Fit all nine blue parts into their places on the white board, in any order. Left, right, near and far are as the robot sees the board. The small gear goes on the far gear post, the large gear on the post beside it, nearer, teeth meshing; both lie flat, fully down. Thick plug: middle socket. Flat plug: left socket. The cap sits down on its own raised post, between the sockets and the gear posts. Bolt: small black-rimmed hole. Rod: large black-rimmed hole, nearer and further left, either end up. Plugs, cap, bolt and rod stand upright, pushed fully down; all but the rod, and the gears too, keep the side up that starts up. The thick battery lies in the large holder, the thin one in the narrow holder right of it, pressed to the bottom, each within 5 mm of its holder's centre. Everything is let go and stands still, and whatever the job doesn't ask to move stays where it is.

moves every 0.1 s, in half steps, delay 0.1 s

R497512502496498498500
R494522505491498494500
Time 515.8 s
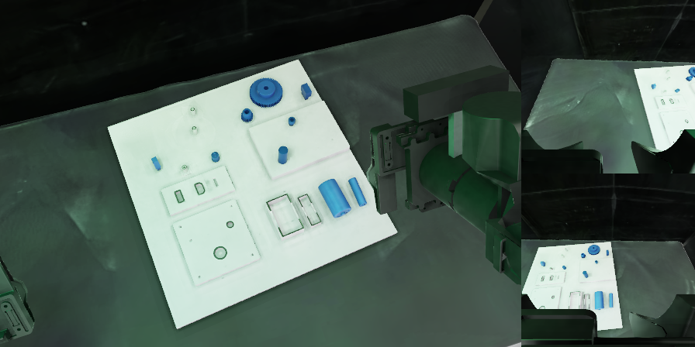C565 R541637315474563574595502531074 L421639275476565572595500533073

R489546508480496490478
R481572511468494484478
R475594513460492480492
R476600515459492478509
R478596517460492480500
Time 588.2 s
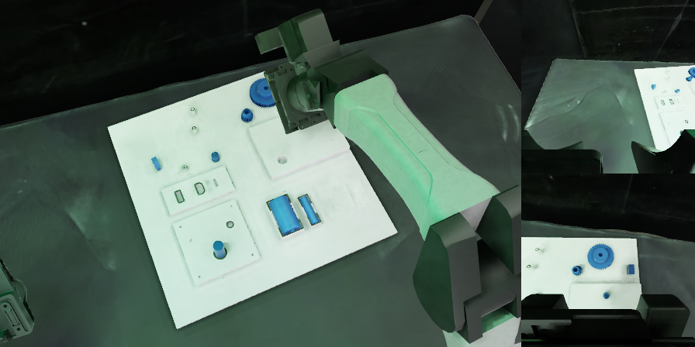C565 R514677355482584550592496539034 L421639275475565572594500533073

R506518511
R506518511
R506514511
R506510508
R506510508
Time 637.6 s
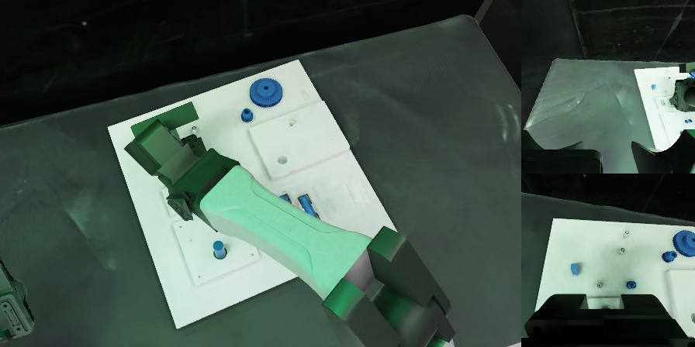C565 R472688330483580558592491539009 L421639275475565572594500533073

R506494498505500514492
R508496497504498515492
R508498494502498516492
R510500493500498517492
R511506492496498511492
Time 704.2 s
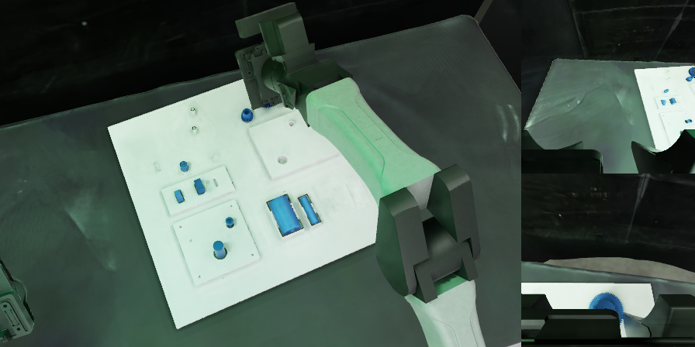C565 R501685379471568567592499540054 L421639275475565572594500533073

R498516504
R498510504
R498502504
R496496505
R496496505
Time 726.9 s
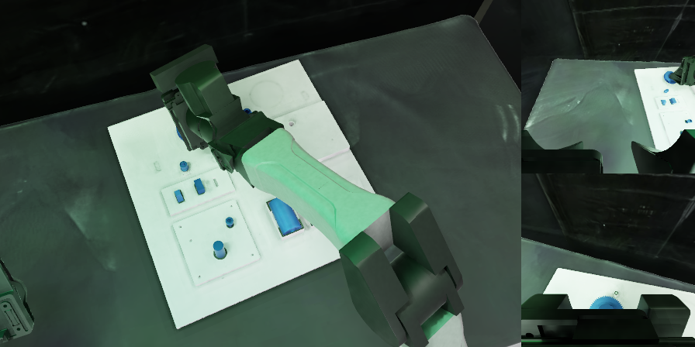C565 R469681357454559566582500557029 L421639275475565572594500533073

R510566500491500492490
R510570497490500490490
R510572497490498490490
R509570496490498490490
R509576496490498490490
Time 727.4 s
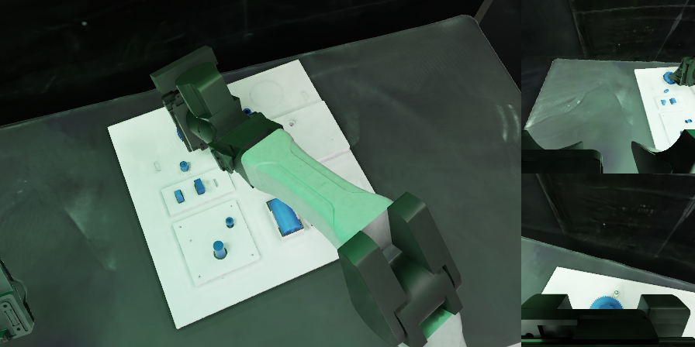C565 R469682357454560566582500557029 L421639275475565572594500533073

R511582494489498488490
R511584494489498488490
R500500500500500500490
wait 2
R504502502
R506510501
R506516501
R506516501498500497490
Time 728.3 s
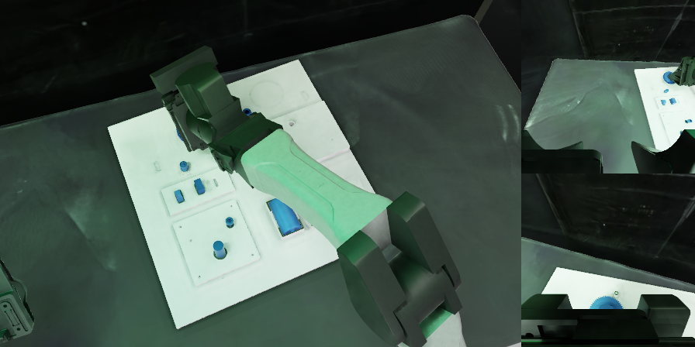C565 R469682358454559566582500557029 L421639275475565572594500533073

R504520499
R503526498495500496490
R506526498495500496490
R506532498494500495490
R505538496494500495490
R505538496494500495490
R506546495492500493490
R508552497491500492490
R506552495491500492490
R506554498492500493490
R507558500492500493490
R506558501492500493490
R504558502494500492490
R504558505495500494490
R502556506495500494490
R502556503495500494490
R504552502495500494490
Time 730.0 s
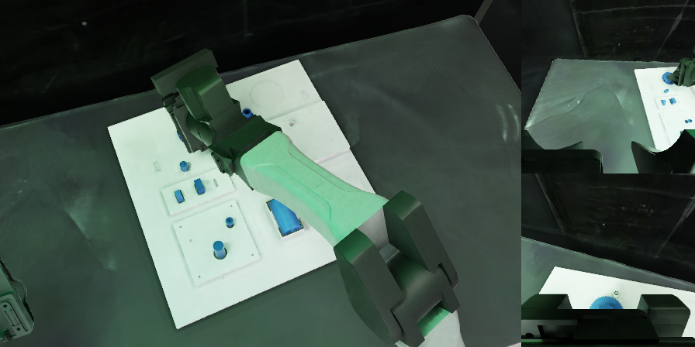C565 R469684358454559566582500557029 L421639275475565572594500533073

R506552501492500493490
R506554498491500492490
R506556498487500490490
R506558498485498486490
R507562500482498486490
R506564498481498484490
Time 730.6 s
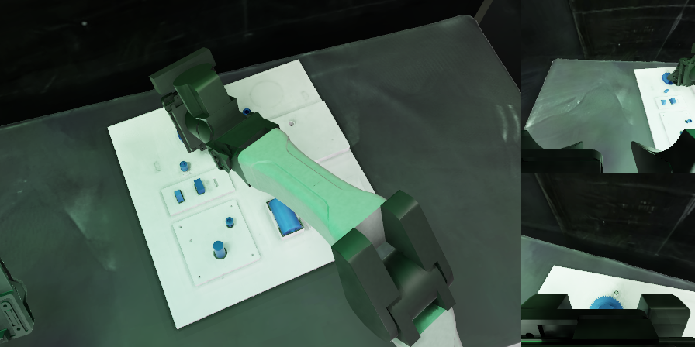C565 R468685358455562564582500557029 L421639275475565572594500533073

R508568497481498484490
R508568497482498486490
R509572496483498488490
R511574494484498489490
R511572492487498490490
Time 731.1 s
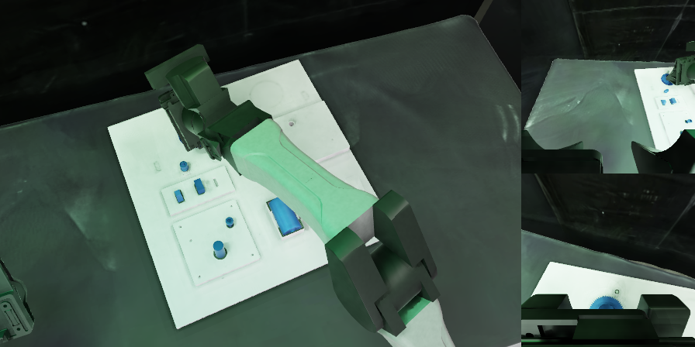C565 R468687358458568561582499557029 L421639275475565572594500533073

R513576490486498491490
R514582489484498489490
R514584489484498489490
R516590488483498488490
R518596487483498488490
R516598485482498486490
R518604484482498486490
R520610483481498484490
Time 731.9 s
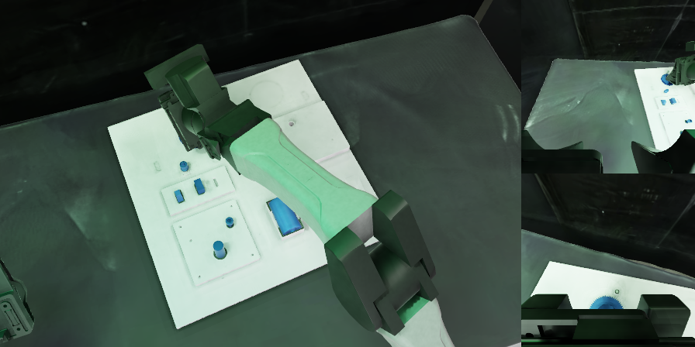C565 R468687358459568561582499557029 L421639275475565572594500533073

R520612483479498485490
R521616482478498484490
R500500500500500500490
hold
R502506499
R503508498
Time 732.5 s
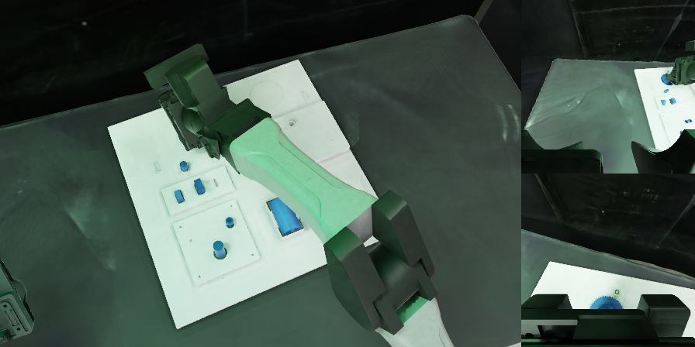C565 R468687359459568560582499557029 L421639275475565572594500533073

R503506498
R503508498497500500516
R503506498497500500516
R503506498497500500515
R503506498
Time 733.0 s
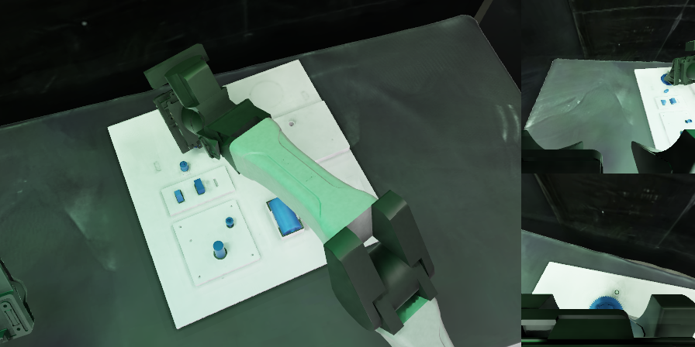C565 R468687359459568561582499557045 L421639275475565572594500533073

R503506498
R503506498
R503506498
R502490499500500500500
R501474502502500503500
R501450502505500504500
R500426503508500507500
R516404505510502510495
R531388512514506512495
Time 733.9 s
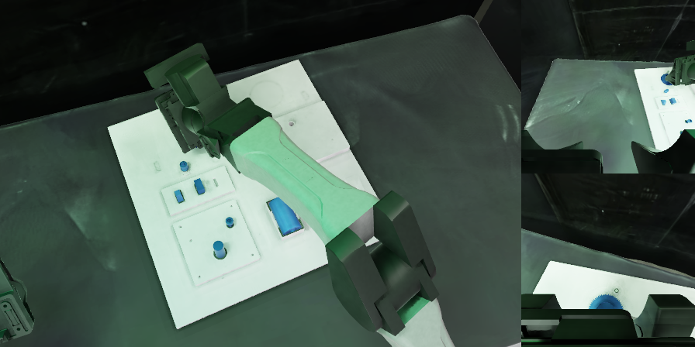C565 R469684358459568561582499557040 L421639275475565572594500533073

R558408512512512509500
R580438518509518506500
R598472517504522502500
R602496517501524502500
R594502513501522502500
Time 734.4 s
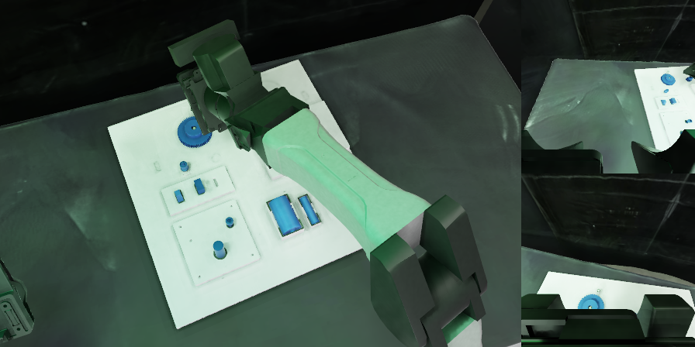C565 R480672360461562568586499551038 L421639275475565572594500533073

R572494509503518500500
R552494506503514500500
R538494507504510502500
R528496504501508502500
R525502507500506500500
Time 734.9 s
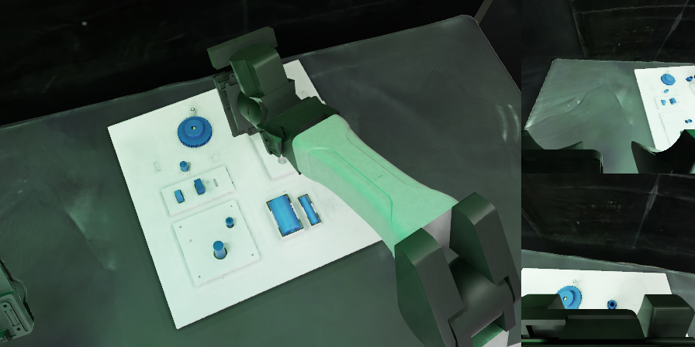C565 R492676360468563571590499543038 L421639275475565572594500533073

R520504507
R516506505
R518510504
R515504504500504500500
R514504505
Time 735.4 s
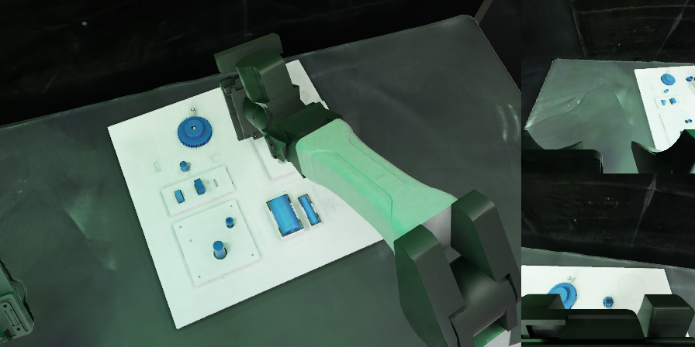C565 R494679360469563571591499542038 L421639275475565572594500533073

R512506506
R512510506499502498500
R512508506
R512506506
R512506506
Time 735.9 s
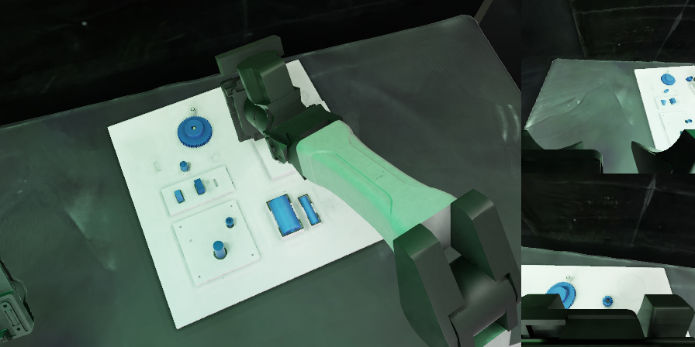C565 R494680360469563571591499541038 L421639275475565572594500533073

R512506506
R512506506
R511506504
R509506506
R505504504
R501504502
R501504502
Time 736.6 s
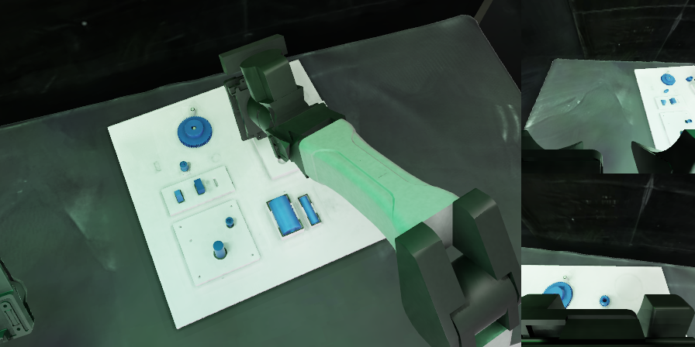C565 R495680361469563571591499541038 L421639275475565572594500533073

R501504502
R500504503
R501504502
R500504503
R500504503
R500504503
R501504502
R500504503
R500504503
R500504503
R500504503
R500504503
R500504503
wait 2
R496512511502500503500
R491522519505500504500
R493524518
R494534512500500500500
R492532513503500500500
R489526516
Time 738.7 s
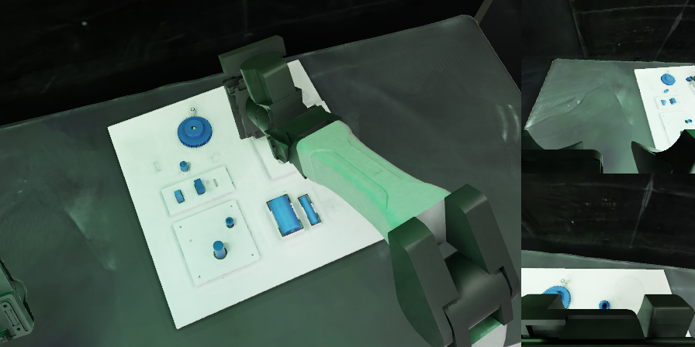C565 R494683364468561573592499540038 L421639275475565572594500533073

R492524513504500502500
R493522510
R493520510
R494524509503500500500
R492522513
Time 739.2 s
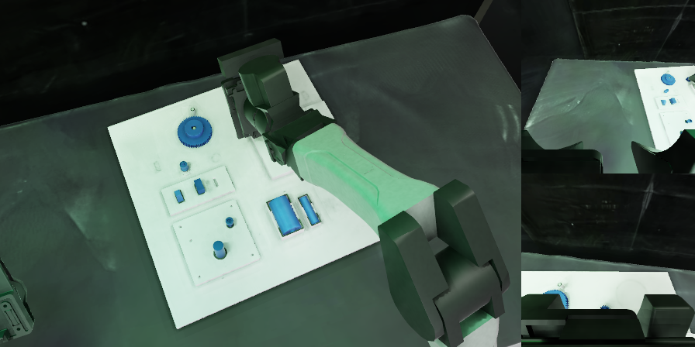C565 R493685366468558575592499540038 L421639275475565572594500533073

R496518508
R498516504
R496510505
R496508505
R496506505
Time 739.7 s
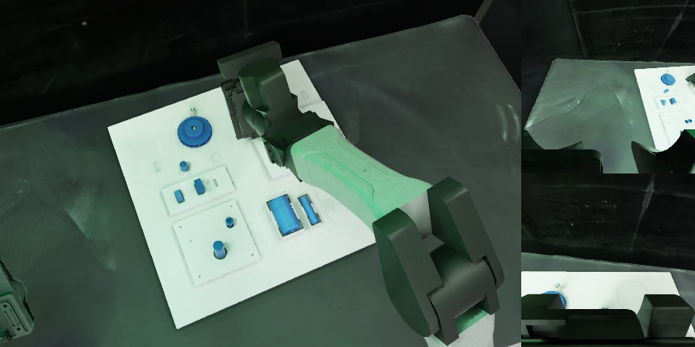C565 R492687367468558575592499540038 L421639275475565572594500533073

R496506505
R496506505
R496506505
R496506505
R497506502
R498504501
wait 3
R497498502
R496496501
R496498501
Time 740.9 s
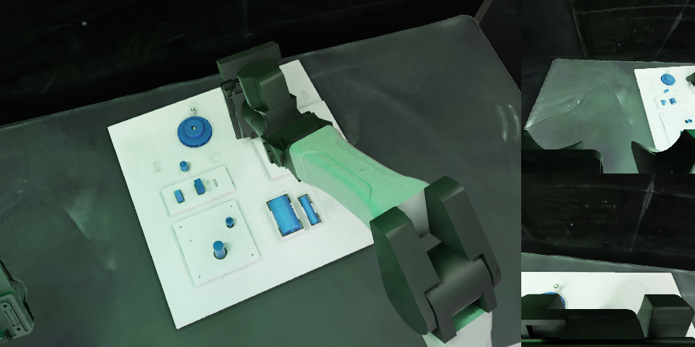C565 R492687367468558575592499540038 L421639275475565572594500533073

hold
hold
R498504497
R498504497
R498502497
hold
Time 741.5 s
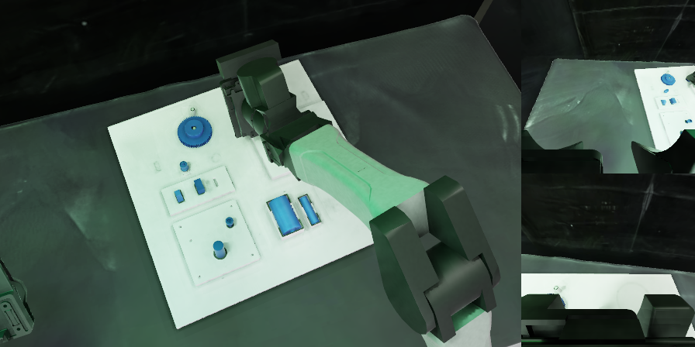C565 R492687368468557575592499540038 L421639275475565572594500533073

hold
R502502499
R503504500
R503504500500500500462
R502504499500500500462
R500504497499498498478
R500506497499498498489
R500504497499500498489
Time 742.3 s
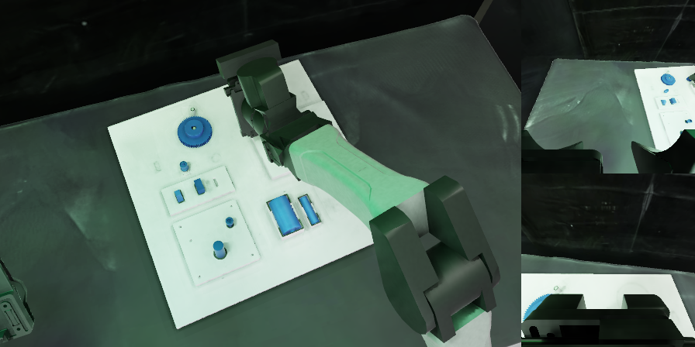C565 R492687368468557575592499540012 L421639275475565572594500533073

R500504497498500501489
R502504499
R500504497
R500504497
R500504497
R500504497
R500504497
R500504497
R500504497
R500504497
R500504497
R502504499
R502504499
R502504499
R502504499
R502504499
R502504499
R502504499
R502504499
R502504499
R502504499
R502504499
R502504499
R502504499
R502504499
R502504499
R500486500503500500490
R500468503506500501490
R500440503508500504490
R498414504511500504490
R482388503513496508490
R465362506517492510490
R462364513521494512490
R438366514526488515490
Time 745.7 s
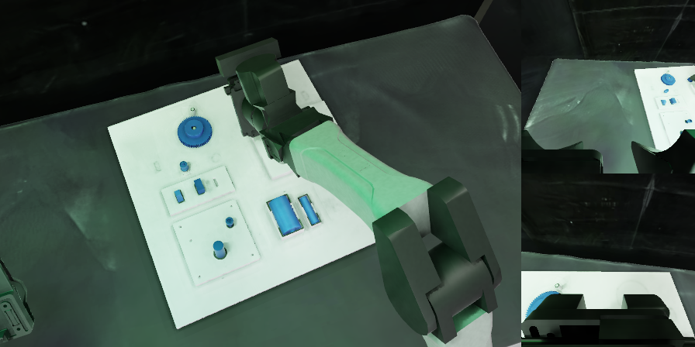C565 R492685367468559574592499540012 L421639275475565572594500533073

R414386504524482515490
R393396500524476515490
R389418498522474513490
R403456497517476510490
R435490496510482503490
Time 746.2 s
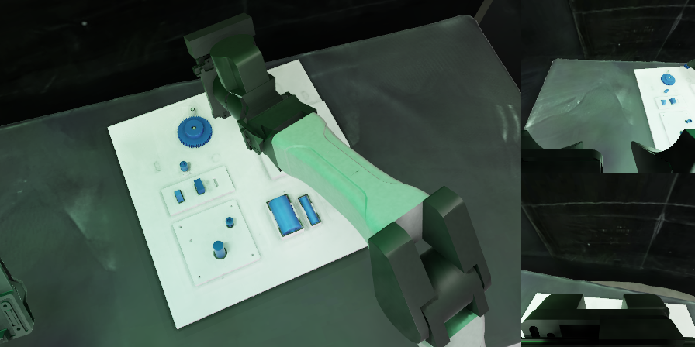C565 R477670369456547577587502549012 L421639275475565572594500533073

R455510496504486499490
R463506500504490499490
R467486502508492501490
R468480501510494503490
R470480500508494501490
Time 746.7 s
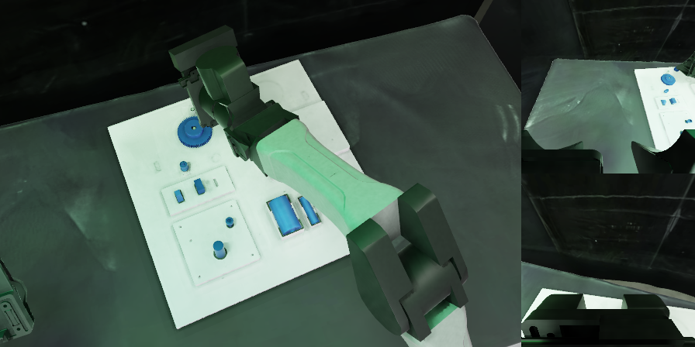C565 R472677368453548574585502553012 L421639275475565572594500533073

R473488500507494500490
R476494501506496501490
R478492501506496501490
R480486500506496501490
R480486500507496500490
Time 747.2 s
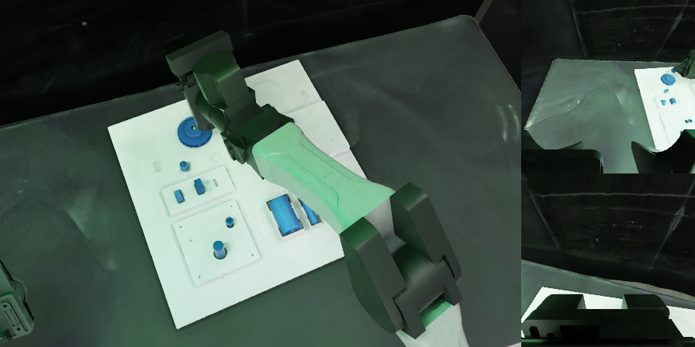C565 R471680368453549573584502554012 L421639275475565572594500533073

R480488500507496500490
R480490500506496501490
R482488499506496501490
R482484499506496501490
R483482498506496501490
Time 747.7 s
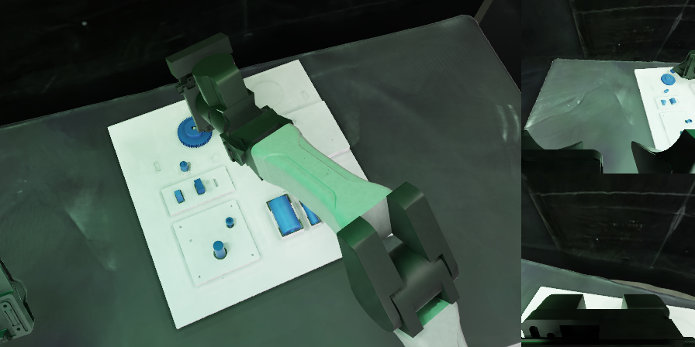C565 R470681368452549573584502554012 L421639275475565572594500533073

R483482498506496501490
R483482498506496501490
R483482498506496501490
R483482498506496501490
R486482498506496501490
R487484500
R494486502
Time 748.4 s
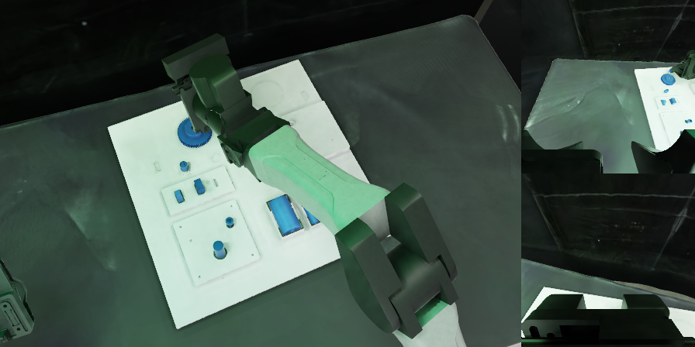C565 R469680368451548573584501555012 L421639275475565572594500533073

R498486504
R498486504
R498488504
R498488504
R498488504
R498488504
R498488504
R498488504
R498488504
R498490504
R498494501
hold
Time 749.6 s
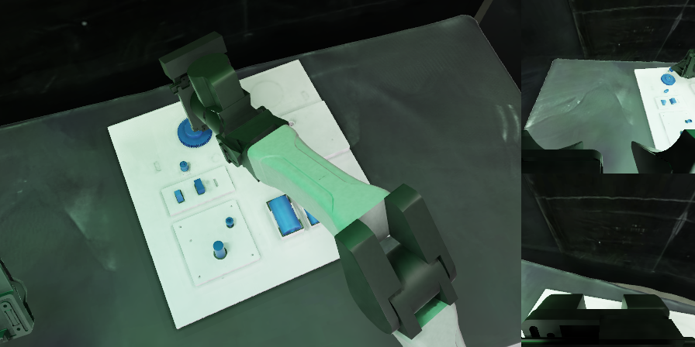C565 R468679368451546574583501555012 L421639275475565572594500533073

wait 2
R500504500
R499510498497500500490
R499512498
R499518498
R500526497
R499528496
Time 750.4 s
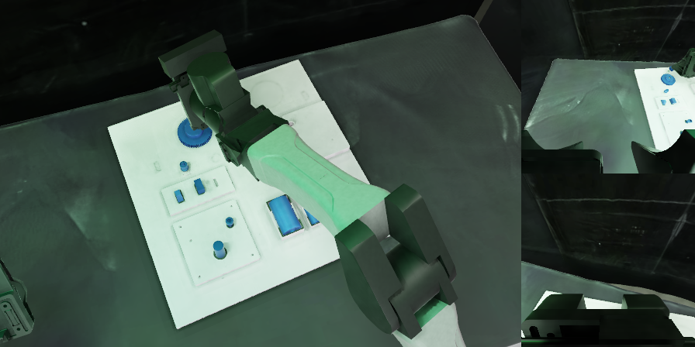C565 R468679368450546574583501555012 L421639275475565572594500533073

R501532494493500498490
R502536493492500496490
R502534493493500498490
R502534493493500498490
R502534493493500498490
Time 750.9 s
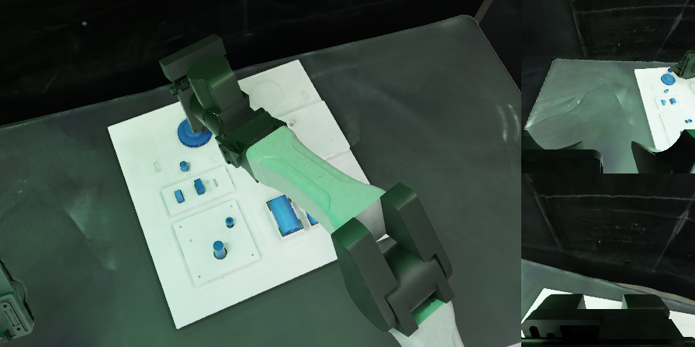C565 R468681368451547573583501555012 L421639275475565572594500533073

R504534492493500498490
R504538492492500496490
R504540492492500496490
R504538492492500496490
R504544492492500496490
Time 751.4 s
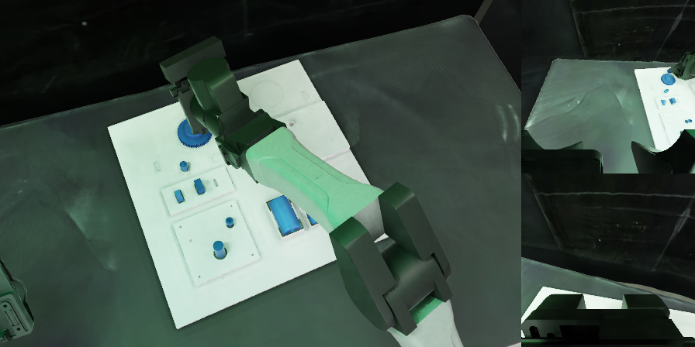C565 R468683368451547573583501555012 L421639275475565572594500533073

R506550491491500494490
R506552491491500494490
R507558490490500493490
R500500500500500500490
R500500500
hold
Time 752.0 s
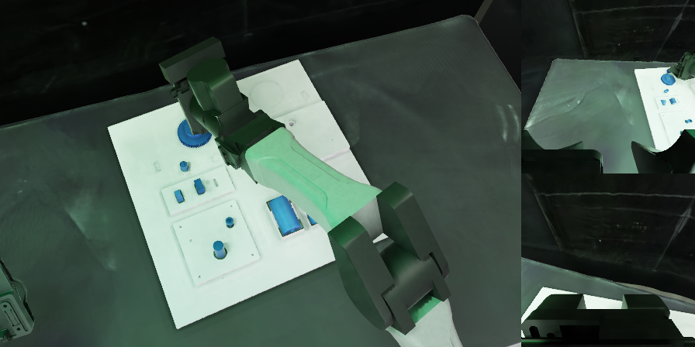C565 R467683369450547573583501556012 L421639275475565572594500533073

hold
R502506499498500497490
R502512499495500496490
R502516499494500495490
R502524499494500495490
R502532496492500493490
R504534495490500493490
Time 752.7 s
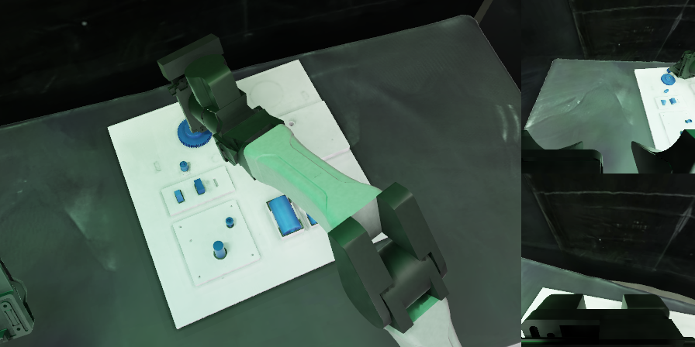C565 R467683369451549572583501556012 L421639275475565572594500533073

R504532495490500493490
R504532495491500492490
R504538495491500492490
R505540494490500493490
R505540494490500493490
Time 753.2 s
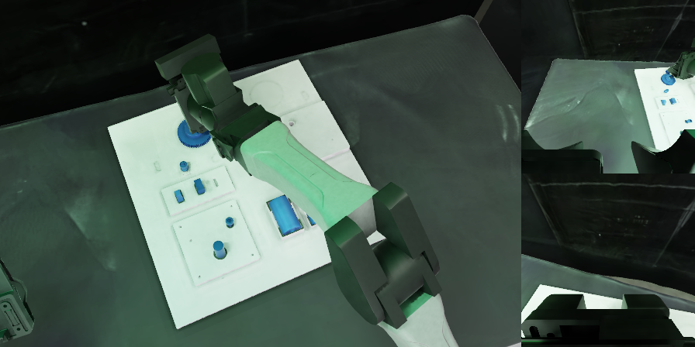C565 R467685369452553570583500556012 L421639275475565572594500533073

R505540494488500491490
R506542491488500491490
R506544491488500491490
R506544491488500491490
R507546490488500491490
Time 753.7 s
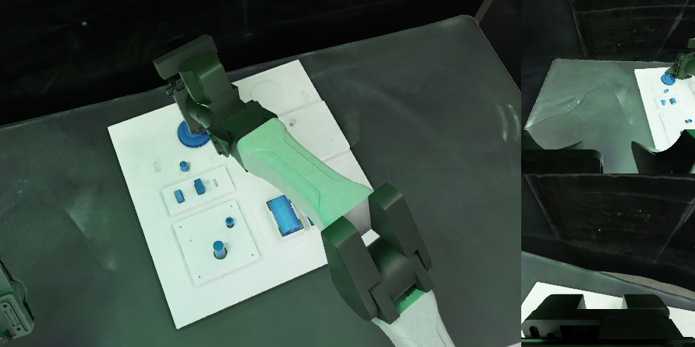C565 R467687369454557568583500556012 L421639275475565572594500533073

R507552490488500491490
R509558488487502490490
R509562486487500490490
R511568484487500490490
R512572483487500490490
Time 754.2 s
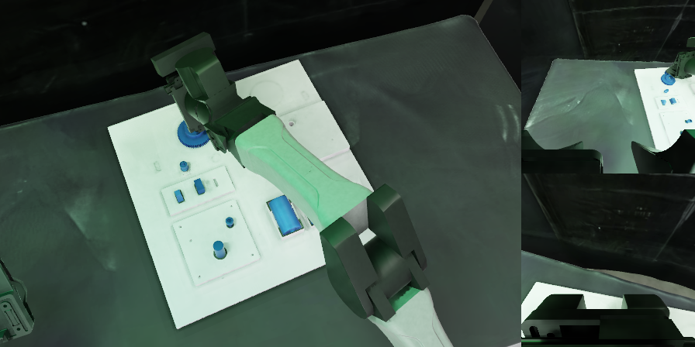C565 R467687369454558568583500556012 L421639275475565572594500533073

R512576483486500488490
R513582480486500488490
R513584480486502488490
R515590479483502488490
R516596478483502488490
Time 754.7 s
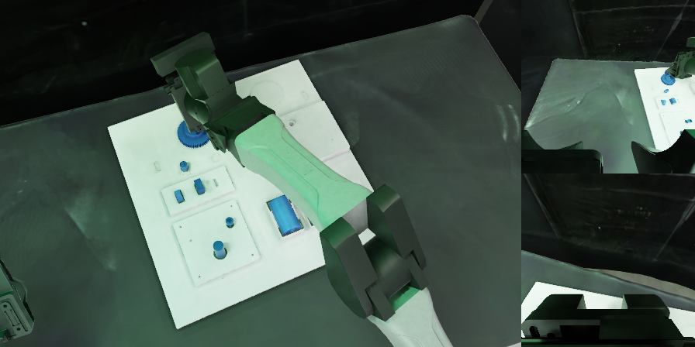C565 R467687369454558567583500556012 L421639275475565572594500533073

R500500500500500500490
hold
R502504499
R502504499
R502504499500500500516
R502504499500500500516
R502506499499500498515
R502508496
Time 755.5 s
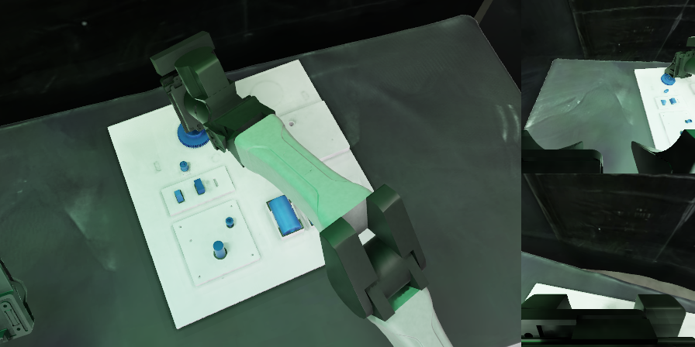C565 R466687370454557568583500556028 L421639275475565572594500533073

R503508498
R503508498
R503510498
R502494499500500500500
R502476499502500503500
R500448500505500504540
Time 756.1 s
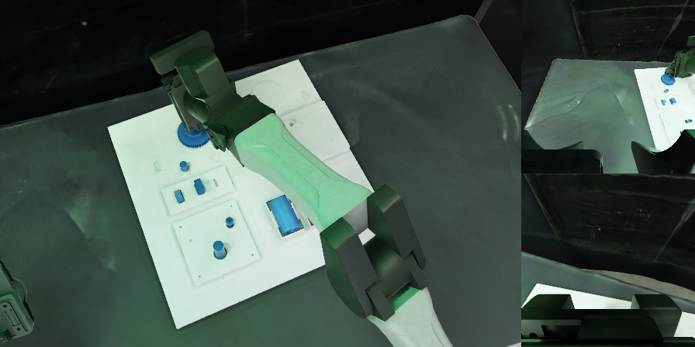C565 R466686370454557568583500556026 L421639275475565572594500533073

R500422500508500507540
R511396484504502505533
R523368471502504503511
R534358455500506503500
R541362445497508502500
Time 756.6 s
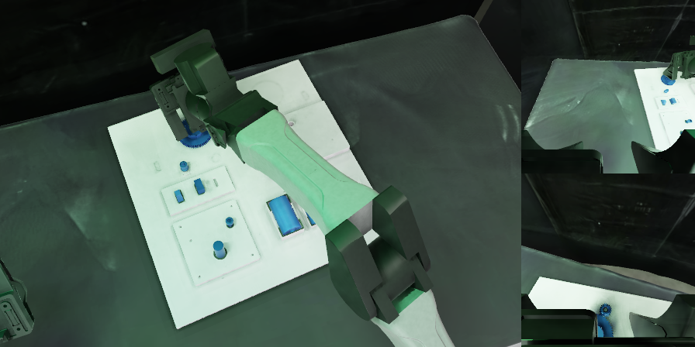C565 R469682366456562565583499556074 L421639275475565572594500533073

R549392431490510500500
R539438446490510497500
R544462442486510495500
R551472435481510491500
R560462423480512490500
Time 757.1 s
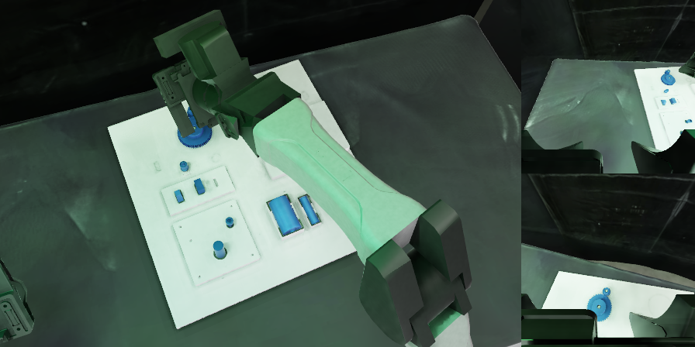C565 R477669354461570560584501554074 L421639275475565572594500533073

R545446447489510496500
R542432446493512498500
R549434439489512496500
R556438428485512494500
R544448445490510497500
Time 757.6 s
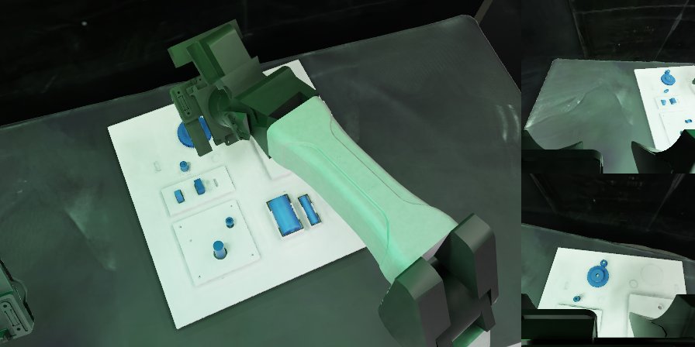C565 R485664343468579552586501551074 L421639275475565572594500533073

R544450445490512497500
R551454435487512492500
R560454423483512490500
R544454445492510496500
R544450445492510496500
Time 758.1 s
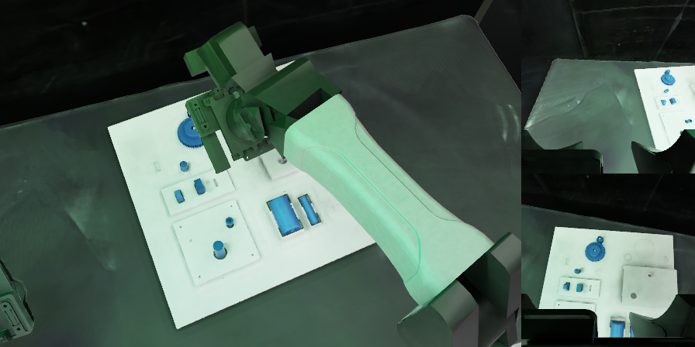C565 R493659332476587543588501547074 L421639275475565572594500533073

R549456439488512494500
R549458439488512494500
R535456457496510498500
R533456463497508500500
R531460465499508498500
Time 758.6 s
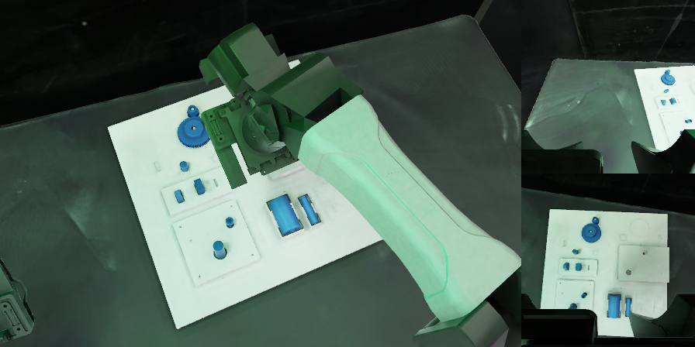C565 R500655322482592535590501544074 L421639275475565572594500533073

R528462467499508498500
R526462471500508500500
R525464474500508500500
R521464477503506500500
R520464480503506500500
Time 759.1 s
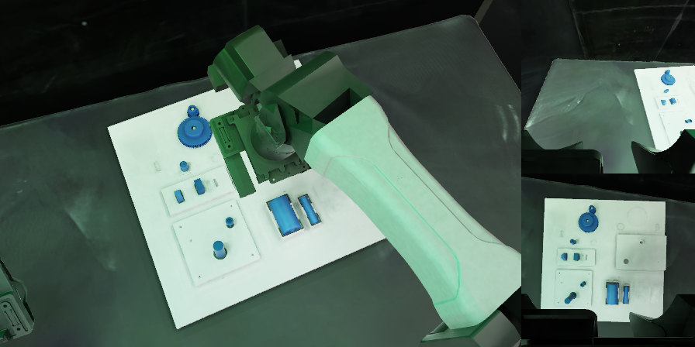C565 R504653318485594531591500542074 L421639275475565572594500533073

R520462480503506500500
R521462477503506500500
R515460484505506504500
R513460488506506505500
R513462490508506504500
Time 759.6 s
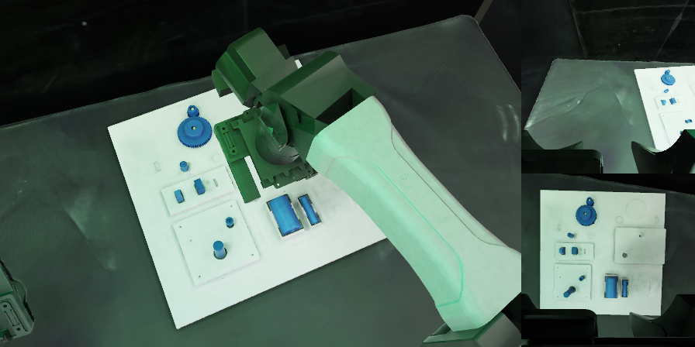C565 R505653315488595528591500542074 L421639275475565572594500533073

R513464490506506505500
R513466490506506505500
R513466490506504505500
R513468490505504504500
R511470492505504504500
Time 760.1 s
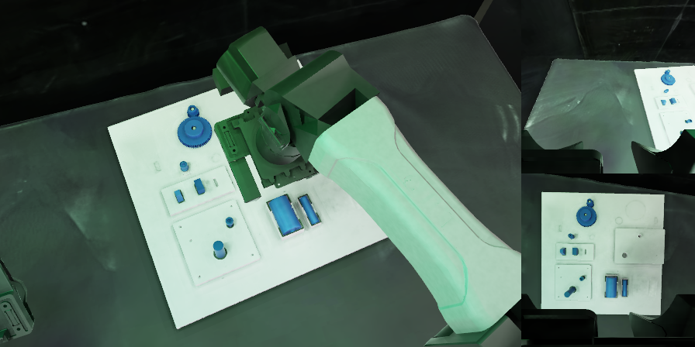C565 R505652315487595529591500541074 L421639275475565572594500533073

R511470492505504504500
R511470492505504504500
R511470492505504504500
R511470492505504504500
R510472493505504504500
R508482494
R506494498
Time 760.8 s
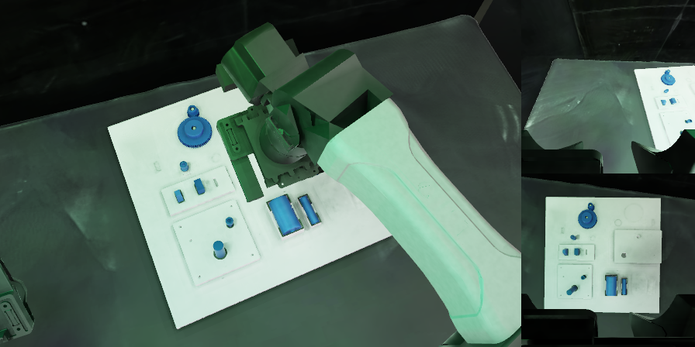C565 R506647314485594532591501541074 L421639275475565572594500533073

R504506499
R503512500
R503512500
R503512500
R503512500
R503512500
R503510500
R502510499
R502510499
R502510499
R502510499
R502510499
R502510499
R502510499
R502510499
R502510499
R502510499
